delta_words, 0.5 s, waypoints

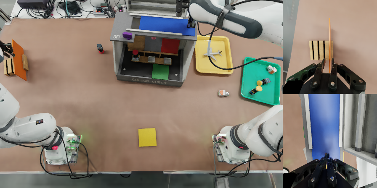R 250 664 638, 5 99 15, 10 -16 98, 1. L -899 899 617, -1 100 1, 94 0 33, 26. Camera 1042, -1 94 35, 100 1 0

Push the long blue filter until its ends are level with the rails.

R left 15 down 4 near 1 tipnear 1 cw 1 tipright 1 L right 0
